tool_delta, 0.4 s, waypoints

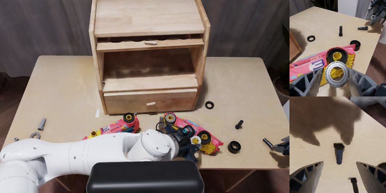R 518 795 357, -21 91 35, -86 -1 -50, 56. L 177 722 327, 67 62 41, 52 0 -85, 37. Camera 853, 1 81 58, 100 -1 0

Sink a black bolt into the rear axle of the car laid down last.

R502500506500500499481 L504500507500500500463
